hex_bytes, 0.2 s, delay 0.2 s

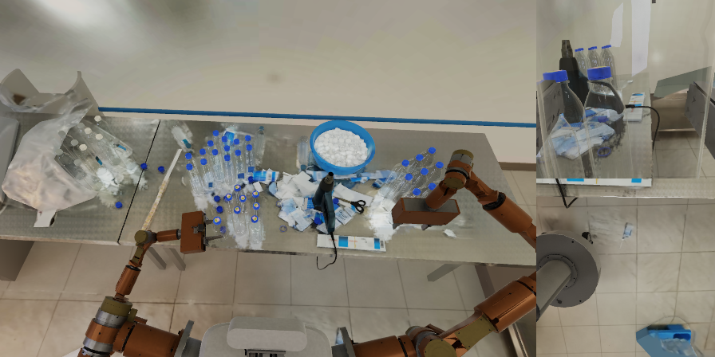R 464 898 420, 2 100 4, 100 -2 -4, 84. L -175 1106 502, 98 -19 6, 8 12 -99, 53. Camera 1304, 1 83 56, 100 -1 0

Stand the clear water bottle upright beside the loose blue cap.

8008008008008008000007367326DF93A7DB7F172C
